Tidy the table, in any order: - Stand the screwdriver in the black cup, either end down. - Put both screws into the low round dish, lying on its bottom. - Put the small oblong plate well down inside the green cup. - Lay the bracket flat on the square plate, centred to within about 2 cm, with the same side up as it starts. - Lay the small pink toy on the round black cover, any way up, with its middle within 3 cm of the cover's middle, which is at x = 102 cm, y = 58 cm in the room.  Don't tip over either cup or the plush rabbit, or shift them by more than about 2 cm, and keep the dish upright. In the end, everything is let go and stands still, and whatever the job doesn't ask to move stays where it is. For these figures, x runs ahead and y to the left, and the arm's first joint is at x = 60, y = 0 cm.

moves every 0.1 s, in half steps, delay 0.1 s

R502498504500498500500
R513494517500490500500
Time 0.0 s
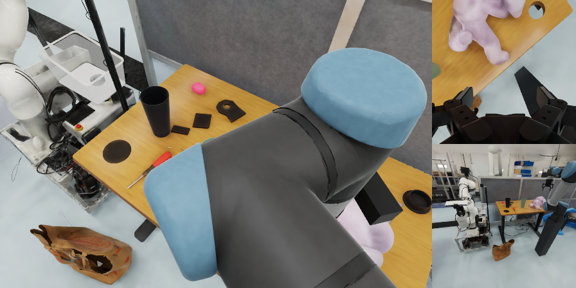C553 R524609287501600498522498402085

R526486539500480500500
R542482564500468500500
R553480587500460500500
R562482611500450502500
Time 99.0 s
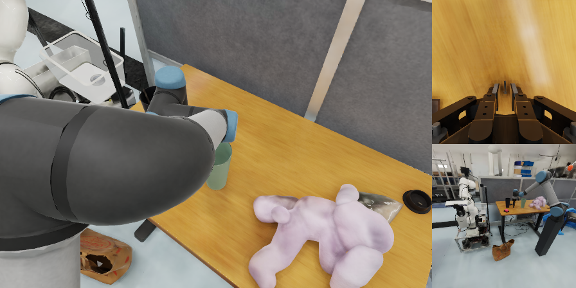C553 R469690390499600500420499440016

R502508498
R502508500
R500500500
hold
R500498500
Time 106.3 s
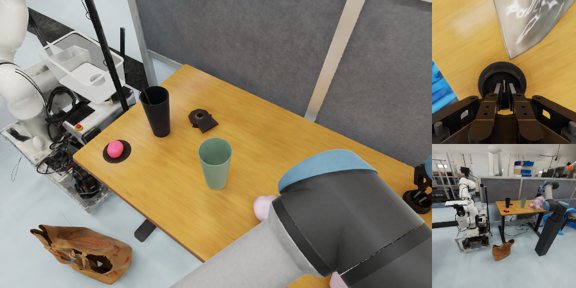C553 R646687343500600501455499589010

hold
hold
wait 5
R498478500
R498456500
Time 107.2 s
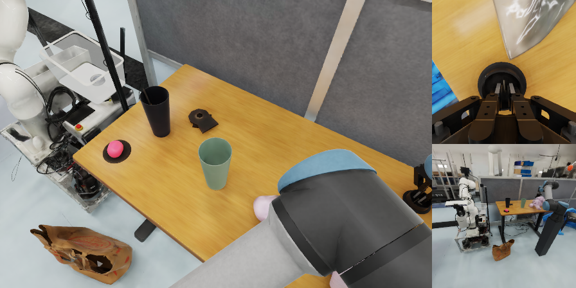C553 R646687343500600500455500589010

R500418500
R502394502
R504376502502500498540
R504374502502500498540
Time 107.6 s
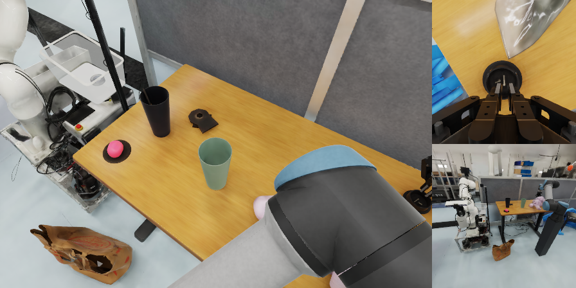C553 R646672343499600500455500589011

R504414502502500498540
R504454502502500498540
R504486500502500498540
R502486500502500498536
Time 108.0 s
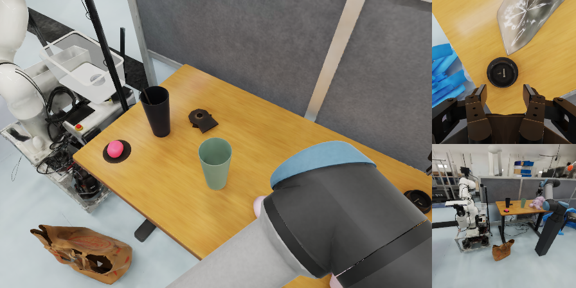C553 R646663343499600500455499589062

R502486500500500498522
R502486500500500498510
R504486500
R502490500
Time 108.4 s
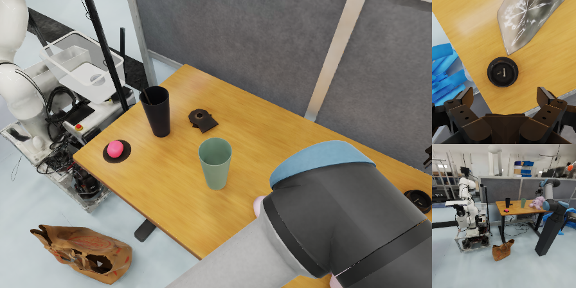C553 R646663343500600500455500589085

R502490500
R502490500
R502490500
R502490500
R502490500
R504488500
R504488500
R502490500
R502492500
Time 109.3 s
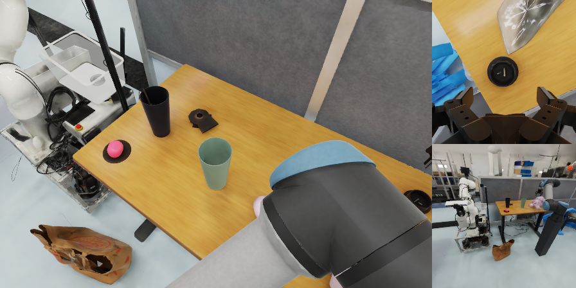C553 R646662343500600500455500589085

R502492500
R502492500
R502494500
R502494500
R502494500
R502494500
R502494500
R502494500
R502494500
R500496500
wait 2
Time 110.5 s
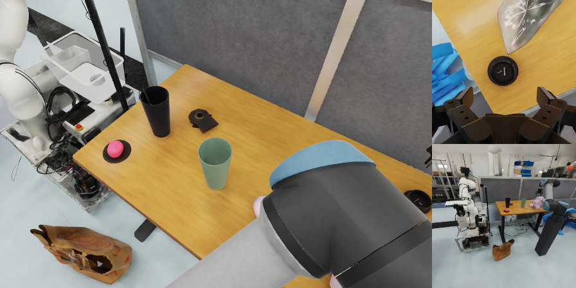C553 R646662343500600500455500589085

hold
hold
hold
hold
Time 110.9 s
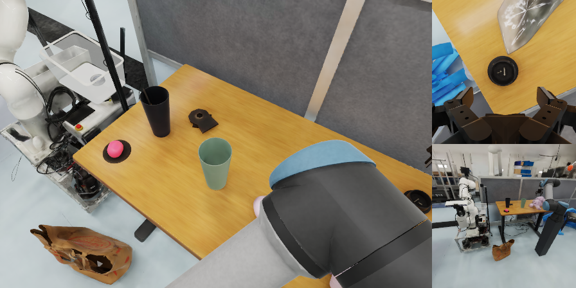C553 R646661343500600500455500589085

hold
hold
hold
hold
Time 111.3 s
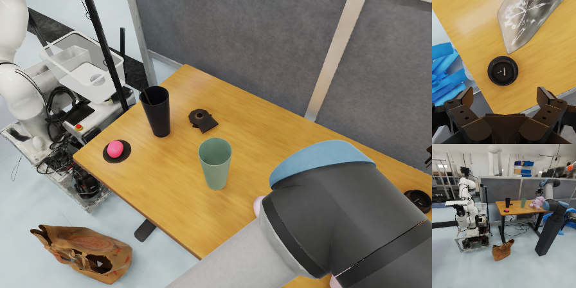C553 R646661343500600500455500589085

hold
hold
hold
hold
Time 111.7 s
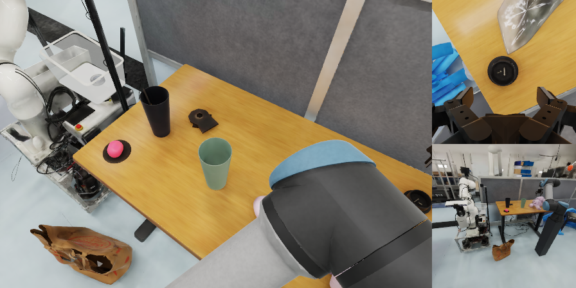C553 R646661343500600500455500589085

done
